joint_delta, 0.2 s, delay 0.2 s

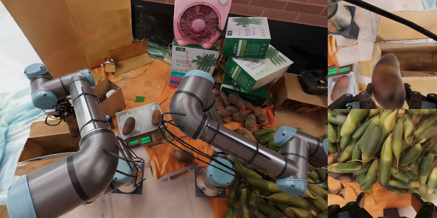R joints -24 -124 132 -98 -90 -199, 21 -509 386, 0 0 -100, -100 9 0, 84. L joints 121 -102 113 -93 -90 22, 233 520 417, -12 -8 -99, -16 99 -6, 59. Camera -195 43 1211, 54 0 -84, 4 -100 2

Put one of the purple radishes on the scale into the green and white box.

R501500500500500500501 L740602432411474731460
